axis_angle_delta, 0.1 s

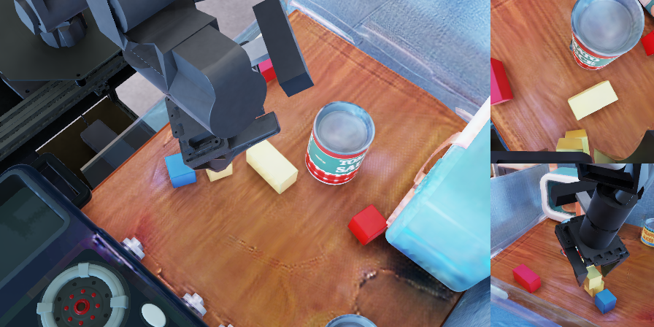R 279 -3 47, 23 33 -92, 83 -56 0, 55. Camera 491 -186 552, -30 34 -89, 75 66 0

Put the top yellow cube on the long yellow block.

position: 0.0 0.0 0.0; rotation: 0.34 -0.93 -0.13 0.1; gripper: 5.2
